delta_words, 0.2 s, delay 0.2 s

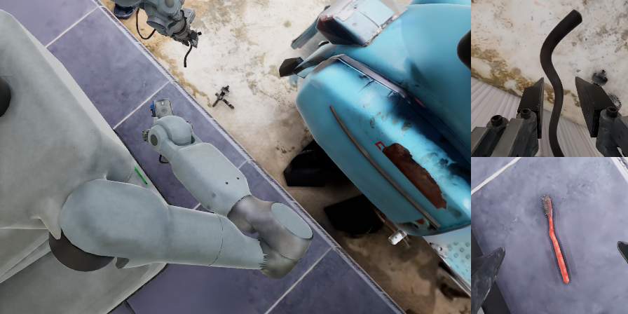R -213 1117 312, -21 93 30, 96 13 24, 100. L -152 1198 644, 16 98 13, 95 -12 -29, 29. Camera 1415, 0 98 20, 100 0 0

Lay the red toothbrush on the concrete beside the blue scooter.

R left 12 down 12 near 1 tipnear 2 ccw 7 tipright 3 open 1 L left 4 down 8 away 17 tipaway 4 tipleft 3 close 29
